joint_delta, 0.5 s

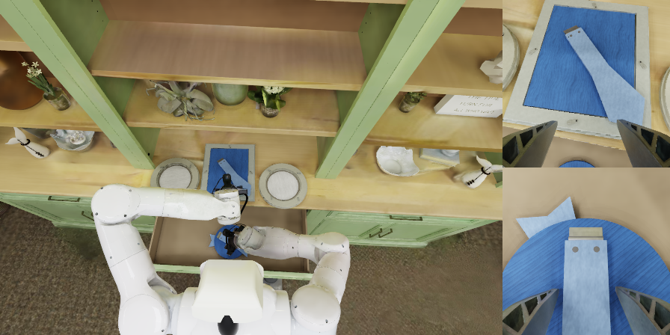R joints -43 -61 -10 -97 63 39 -16, 297 59 45, 17 39 -91, 91 -41 0, 55. L joints -19 -61 25 -118 -158 -13 73, 450 59 337, 53 9 -84, 16 -99 0, 54. Camera 41 -38 1353, 46 1 -89, 4 -100 1

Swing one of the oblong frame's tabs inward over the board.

R499500497505508495498471 L538515565486593495435446
